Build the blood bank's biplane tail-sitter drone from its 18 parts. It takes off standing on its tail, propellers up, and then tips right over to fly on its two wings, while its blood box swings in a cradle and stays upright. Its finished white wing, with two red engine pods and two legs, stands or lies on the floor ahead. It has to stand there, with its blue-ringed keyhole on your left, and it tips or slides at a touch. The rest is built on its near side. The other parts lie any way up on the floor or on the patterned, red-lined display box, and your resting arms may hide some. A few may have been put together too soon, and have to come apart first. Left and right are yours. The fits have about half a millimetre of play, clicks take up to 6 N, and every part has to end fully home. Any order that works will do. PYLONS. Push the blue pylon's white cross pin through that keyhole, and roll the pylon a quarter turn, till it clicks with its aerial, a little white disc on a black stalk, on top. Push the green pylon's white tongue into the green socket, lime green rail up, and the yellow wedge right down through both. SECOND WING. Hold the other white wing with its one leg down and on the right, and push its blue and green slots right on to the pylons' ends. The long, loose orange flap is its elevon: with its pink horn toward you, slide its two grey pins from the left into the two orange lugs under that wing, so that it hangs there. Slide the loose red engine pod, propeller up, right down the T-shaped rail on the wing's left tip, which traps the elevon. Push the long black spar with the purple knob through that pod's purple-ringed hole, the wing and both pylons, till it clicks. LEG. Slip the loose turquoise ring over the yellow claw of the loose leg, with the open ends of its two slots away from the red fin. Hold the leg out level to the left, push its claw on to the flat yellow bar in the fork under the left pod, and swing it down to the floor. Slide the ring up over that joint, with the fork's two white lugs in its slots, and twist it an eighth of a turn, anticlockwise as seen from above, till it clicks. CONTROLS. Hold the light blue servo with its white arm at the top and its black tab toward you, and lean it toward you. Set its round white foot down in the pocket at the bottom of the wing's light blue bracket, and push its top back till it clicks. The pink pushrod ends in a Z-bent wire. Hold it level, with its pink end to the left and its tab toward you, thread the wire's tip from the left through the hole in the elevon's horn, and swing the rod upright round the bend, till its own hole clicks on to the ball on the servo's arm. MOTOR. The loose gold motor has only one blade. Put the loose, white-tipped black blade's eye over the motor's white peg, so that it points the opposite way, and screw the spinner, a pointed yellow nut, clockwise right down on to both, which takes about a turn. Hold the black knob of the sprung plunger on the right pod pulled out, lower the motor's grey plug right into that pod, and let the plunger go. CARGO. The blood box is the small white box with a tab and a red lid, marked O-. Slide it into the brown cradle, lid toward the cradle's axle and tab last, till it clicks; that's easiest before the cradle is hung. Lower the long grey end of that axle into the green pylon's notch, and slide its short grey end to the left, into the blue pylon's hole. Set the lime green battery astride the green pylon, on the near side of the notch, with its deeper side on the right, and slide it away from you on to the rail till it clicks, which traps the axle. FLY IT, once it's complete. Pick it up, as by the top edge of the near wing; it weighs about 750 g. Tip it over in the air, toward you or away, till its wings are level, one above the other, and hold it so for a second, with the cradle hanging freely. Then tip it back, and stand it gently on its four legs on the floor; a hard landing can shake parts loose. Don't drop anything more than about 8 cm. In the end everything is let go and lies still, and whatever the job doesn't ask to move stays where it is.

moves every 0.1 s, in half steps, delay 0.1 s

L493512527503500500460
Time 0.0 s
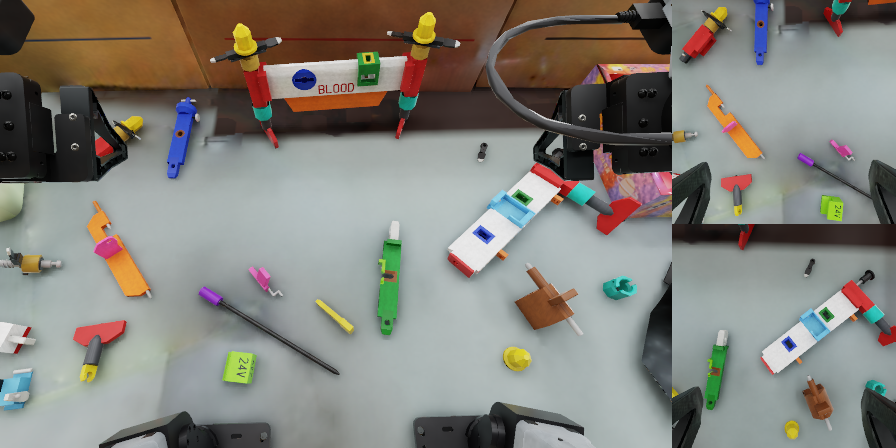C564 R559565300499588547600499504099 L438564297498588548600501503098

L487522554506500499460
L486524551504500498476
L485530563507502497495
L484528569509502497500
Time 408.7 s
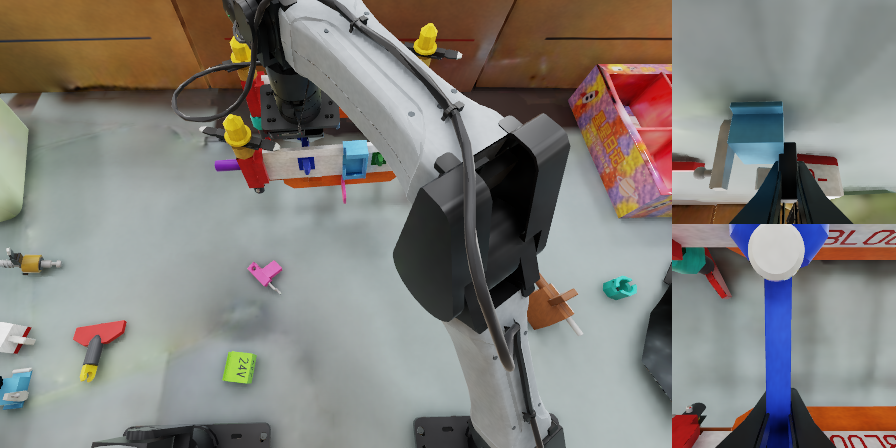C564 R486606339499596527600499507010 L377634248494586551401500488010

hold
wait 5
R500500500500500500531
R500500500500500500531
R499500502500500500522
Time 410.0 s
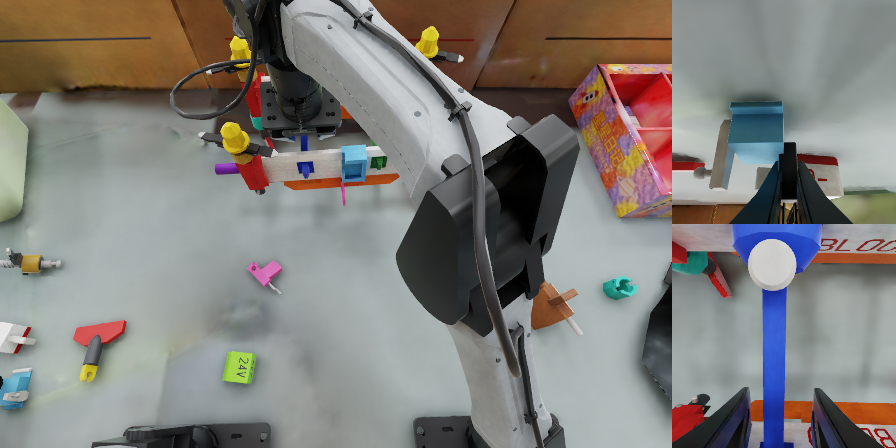C564 R487604338498596528600500507039 L377634248494586551401500488010

R498512503
R498512503
R498512503
R498510503
R498510503
R498510503
R499510502
R499506502
hold
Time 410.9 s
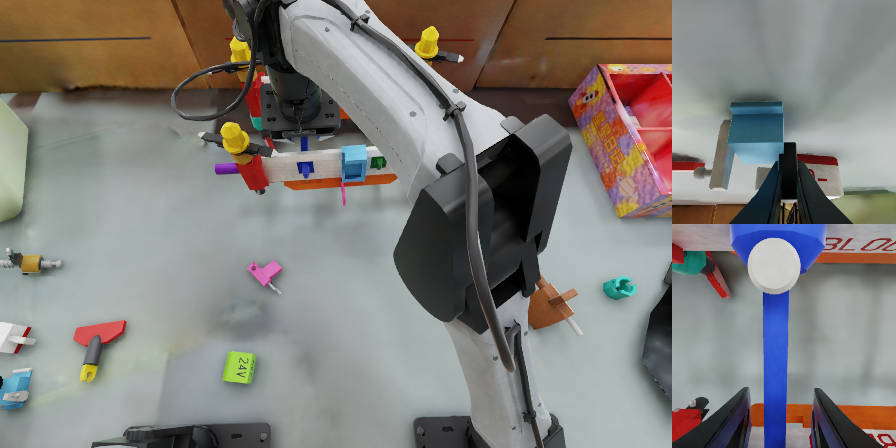C564 R486605338499596527600499507039 L377634248494586551401500488010

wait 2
R500492493 L500490500
R500484486 L500480500
R501470474 L510458492
R503456461 L519436484
R507448456 L536422476
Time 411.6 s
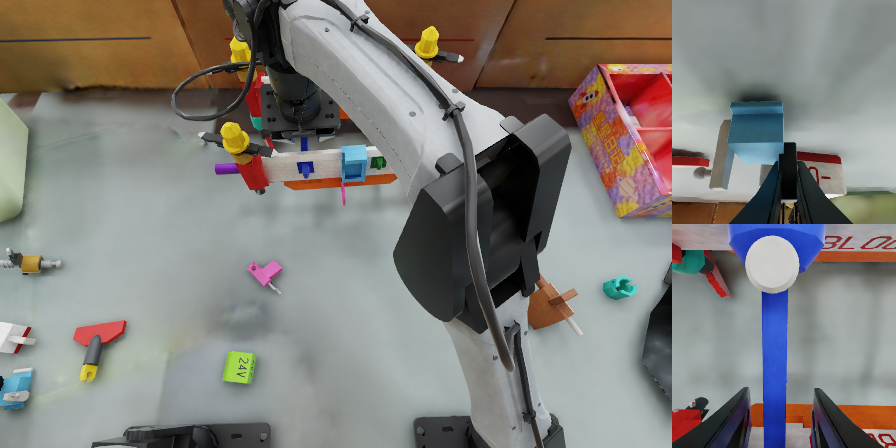C564 R487606338499596526600499506039 L379632248496586551401502488010

R508438454 L551416469500500507491
R509434452 L563420466
R509448462 L553448476
R527462475 L564458481
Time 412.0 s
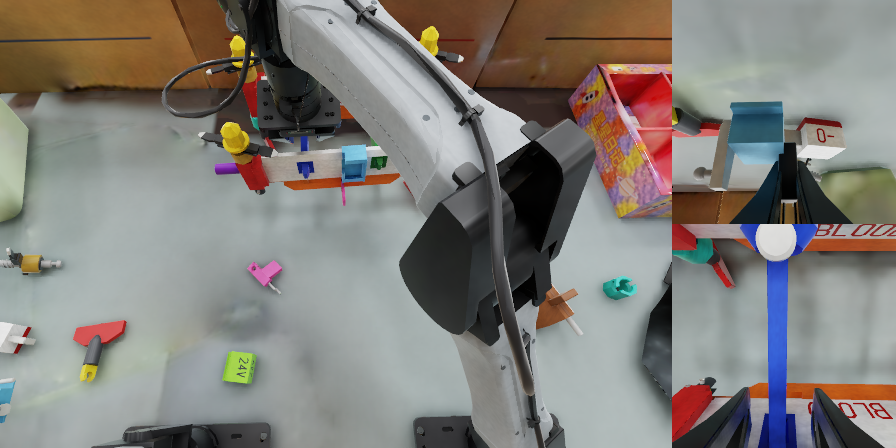C564 R487601335499596527600500506039 L383622245492586550401499487009

R544472487 L575460484
R555472495 L587450480
R546468498503500500500 L568456486
R549464500 L575462491
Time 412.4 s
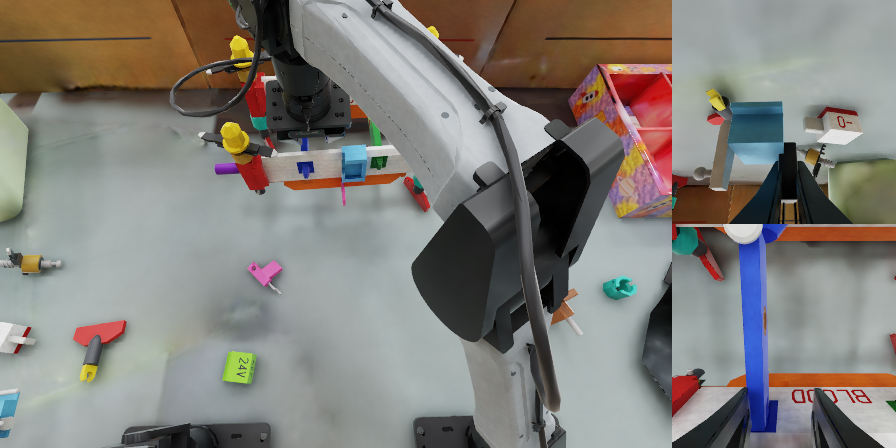C564 R490600333499597525600499505039 L393614241492586550401498486009

R562466499 L582468494502504497491
R579464502507500497500 L593462492
R575464504508502496500 L574468495
R589464506509502494500 L550488506496516502491
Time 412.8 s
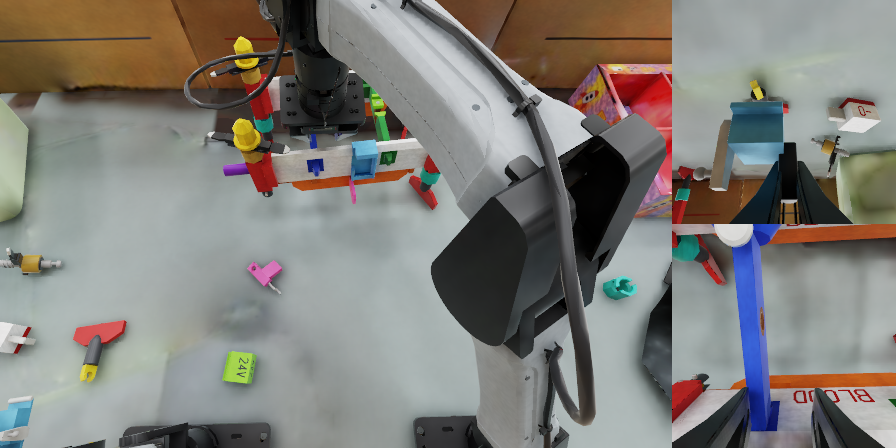C564 R495599334496597524600502506040 L403608239491586550401498486009

R597468507509500491500 L529508511489526505491
R574472498506496495500 L519514508488526506491
R559470495508494496494 L508518506484532513491
R551470494508494499494 L498520503479536520491
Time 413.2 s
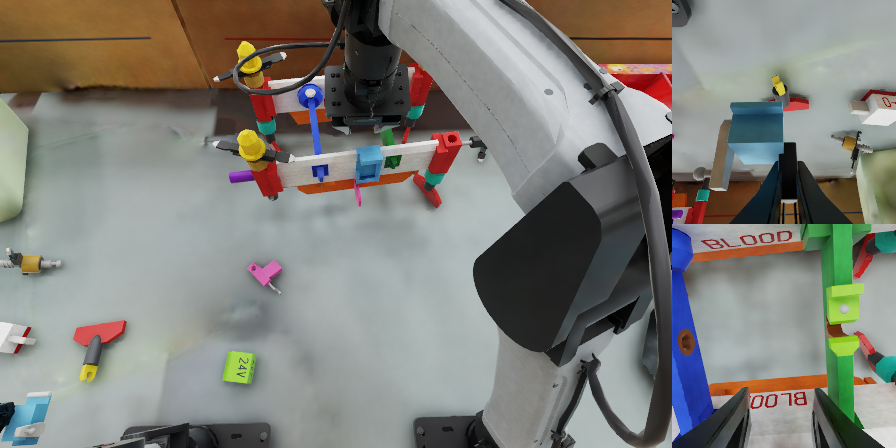C564 R509597336500597525600500502039 L407608242496587549400498496010

R536474491508494499500 L491524509476542527491
R521474490507494500500 L486524510475546529491
R510474492507494500500 L483522507474546533491
R504476491504494501500 L478520507476544534491
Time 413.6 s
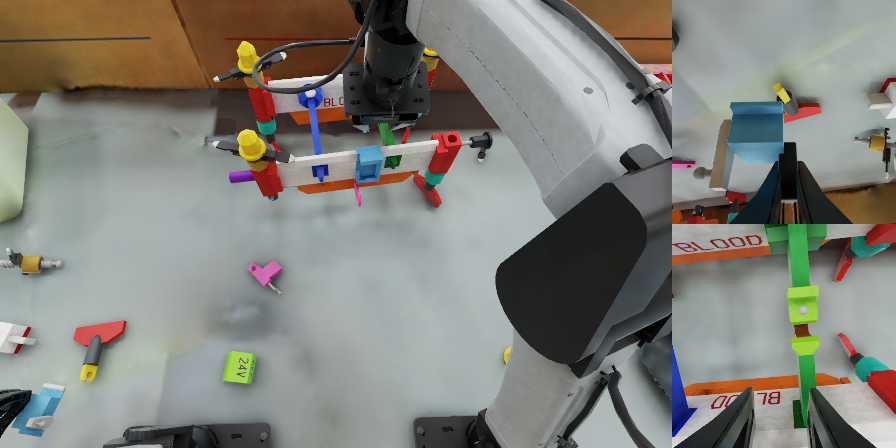C564 R514597336500596526600499502034 L408611245499591542402491518010

R504478491504494501500 L477520508476544534491
R504478488504496501500 L473516511476544537491
R502480490 L471514514478544538491
R503486492 L470512515478544538491
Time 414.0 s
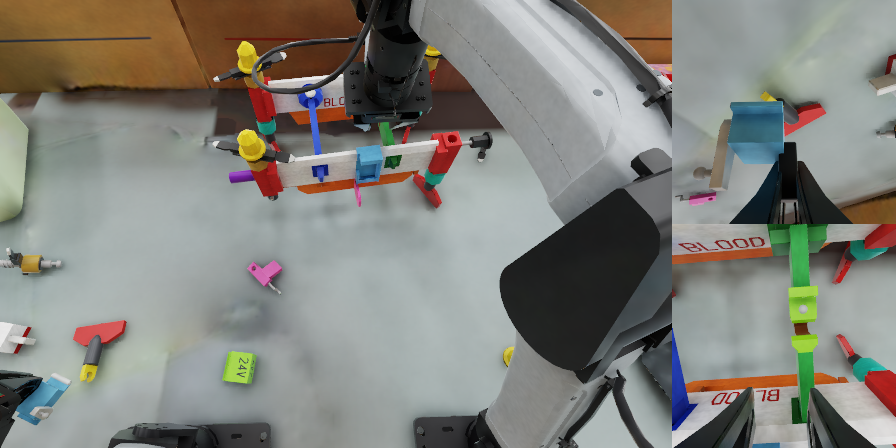C564 R514595336500596528600499504034 L406615249497594534411482542010

R501496498 L469510517480542540491
R501504498 L467506519480542542491
R500506500 L467504523482542543491
R500506500 L466500525482542543491
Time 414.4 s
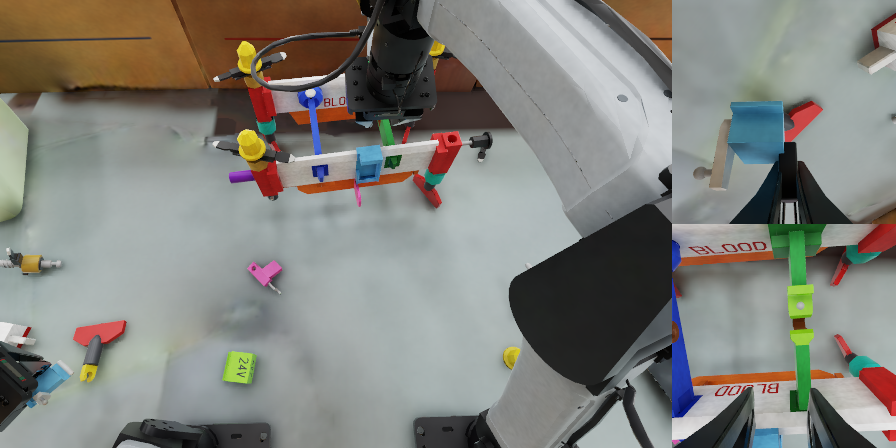C564 R514593335499596529600499505034 L405617254493596528424476560010

R500506500 L465498529484542545491
R500506500 L465496532485542546491
R500506500 L468494536487542547491
R500504500 L468490539488542548491
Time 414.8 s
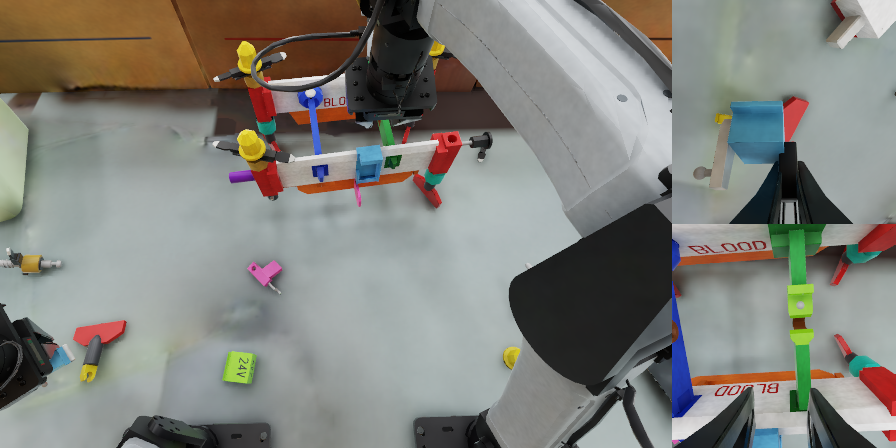C564 R514593335499596529600499505034 L405619260484596524446472579010

R500504500 L467486543490540549491
R500504500 L470482547491540548491
R500504500 L473478549493540549491
R500504500 L473476552494540550491
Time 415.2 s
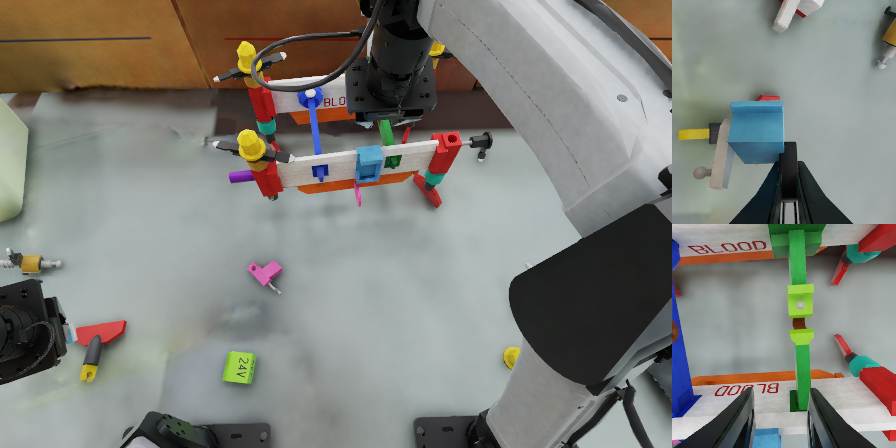C564 R514593335499596529600499505034 L405619268475594524471469591010

R500504500 L479476554496538551491
R500504500 L482470558499538553491
R500504500 L486464561502538553491
L488460562504536554491
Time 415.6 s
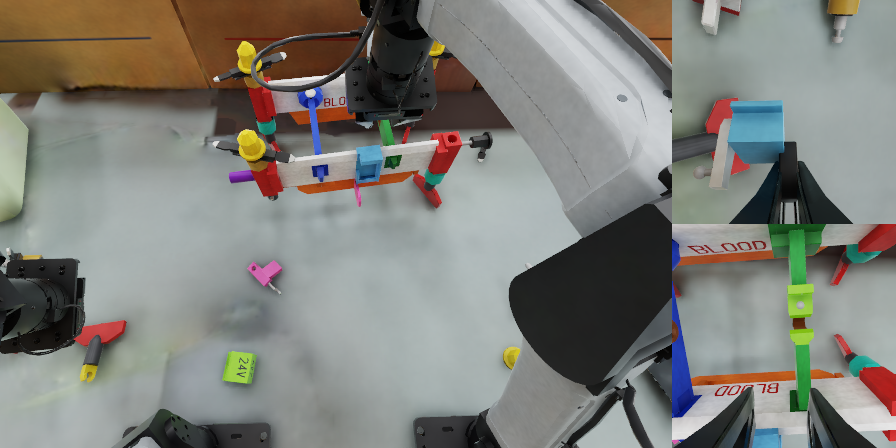C564 R514593335499596529600499505034 L407619277466590528498470595010

L491458562505534552491
L493458556507528549491
L490458546509522543491
L487458540511516540491
